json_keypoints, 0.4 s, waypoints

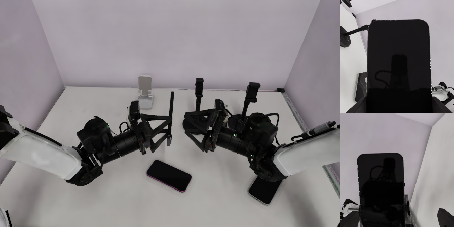R 292 -45 223, 41 91 4, 27 -8 -96, 93. L 270 20 236, 43 -89 12, -31 -2 95, 72. Camera -170 4 676, 75 1 -67, 2 -100 1
{"right": {"points": [242.0, -154.6, 217.8, 276.4, -40.9, 276.9, 307.0, -50.0, 168.3]}, "left": {"points": [218.2, 126.9, 221.9, 255.7, 18.5, 280.0, 284.2, 20.6, 192.7]}}

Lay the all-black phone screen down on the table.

{"right": {"points": [242.3, -151.7, 230.4, 271.2, -40.6, 297.6, 306.3, -42.8, 188.7]}, "left": {"points": [218.3, 126.9, 221.8, 259.1, 18.8, 269.6, 280.9, 20.3, 203.2]}}
